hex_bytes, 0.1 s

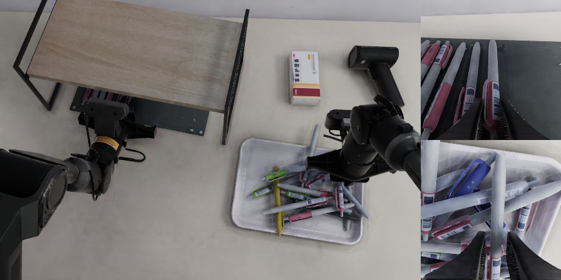R 259 829 245, -1 99 -10, 100 0 -4, 19. L -180 856 426, 20 38 90, 98 -1 -21, 14. Camera 877, 0 93 37, 100 0 0

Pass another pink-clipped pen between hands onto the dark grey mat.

7FD8007FA800800800CD4800800800800800800FFF
